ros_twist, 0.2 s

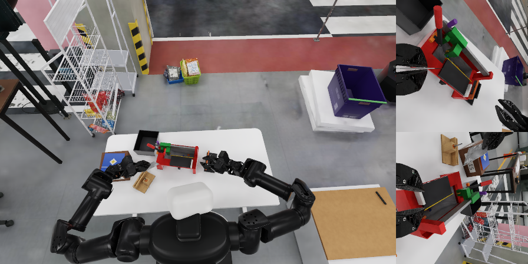R 466 -80 206, 47 75 -47, 85 -53 0, 27. L 447 248 223, 44 -68 -59, -88 -45 -15, 2. Camera -113 -26 1424, 55 -2 -84, -4 -100 0

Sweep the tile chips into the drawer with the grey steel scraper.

right_twist: {linear: {x: 0.000, y: 0.000, z: 0.000}, angular: {x: 0.00, y: 0.00, z: 0.00}}
right_gripper: {position: 0.028}
left_twist: {linear: {x: -0.011, y: 0.238, z: -0.084}, angular: {x: -0.14, y: 0.49, z: 1.13}}
left_gripper: {position: 0.000}
